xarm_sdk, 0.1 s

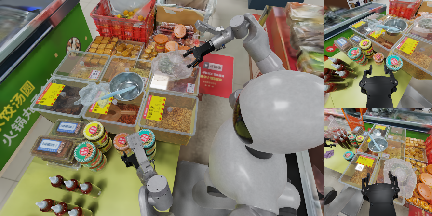R 255 -434 400, 75 28 -59, 36 -93 1, 71. L 413 34 294, 61 -56 -57, -71 -70 -7, 45. Camera 245 245 992, 11 -54 -84, -98 -21 1
right.set_servo_cartesian([255.0, -434.3, 400.4, 178.8, -53.6, 22.3])
right.set_gripper_position(850)
left.set_servo_cartesian([412.9, 33.8, 294.5, -172.6, -55.2, -51.8])
left.set_gripper_position(538)

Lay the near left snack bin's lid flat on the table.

left.set_servo_cartesian([384.5, -26.6, 295.1, -172.8, -52.0, -60.1])
left.set_gripper_position(558)
